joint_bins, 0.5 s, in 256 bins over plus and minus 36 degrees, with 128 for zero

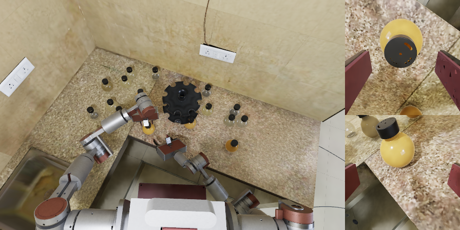R joints 112 -96 -129 -87 7 46 23, 458 87 101, 68 56 -47, 47 -83 -30, 84. L joints -138 -89 148 -80 -41 105 111, 548 180 137, 0 0 -100, -17 99 0, 60. Camera 39 29 1300, 44 0 -90, 3 -100 2

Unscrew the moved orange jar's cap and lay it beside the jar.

176 139 71 190 176 46 88 255 128 128 128 128 128 128 128 183
